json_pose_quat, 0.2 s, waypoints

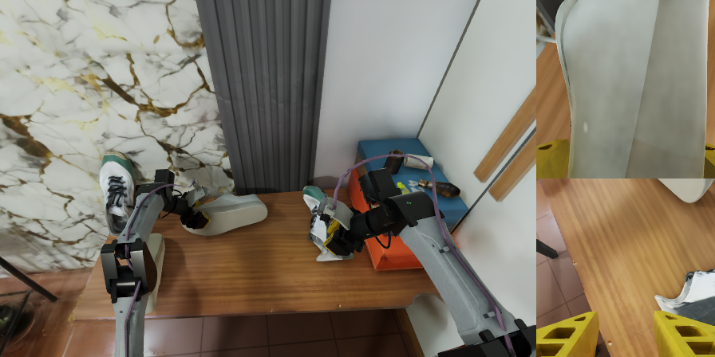R 304 -173 266, 26 55 -79, 89 -45 -3, 36. L 554 197 81, 22 -64 -73, -92 -38 5, 71. Camera -56 4 872, 69 -5 -72, -8 -100 -2
{"right": {"position": [0.304, -0.173, 0.266], "rotation": [0.180, -0.808, -0.493, -0.268], "gripper": 0.036}, "left": {"position": [0.554, 0.197, 0.081], "rotation": [0.224, 0.779, -0.509, 0.289], "gripper": 0.071}}

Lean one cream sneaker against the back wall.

{"right": {"gripper": 0.035}, "left": {"position": [0.543, 0.193, 0.124], "rotation": [0.213, 0.752, -0.536, 0.318], "gripper": 0.030}}
